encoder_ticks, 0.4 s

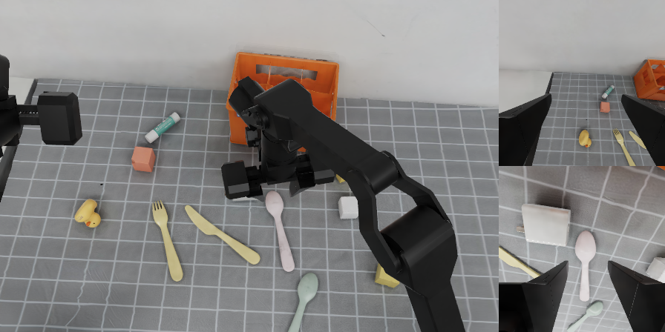R joints 36 134 111 -73 -3 23, 344 -45 54, -11 -2 -99, 22 -98 0, 49. L joints 1 70 75 -45 -1 0, 354 307 307, 77 3 -64, 2 -100 -2, 86. Camera -7 -8 833, 46 2 -89, 4 -100 0
2453,3577,3315,1221,2020,2308,49,2056,2843,2902,1540,2036,2052,86

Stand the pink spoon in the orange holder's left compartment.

2457,3633,3306,1243,2012,2257,49,2056,2843,2902,1540,2036,2052,86
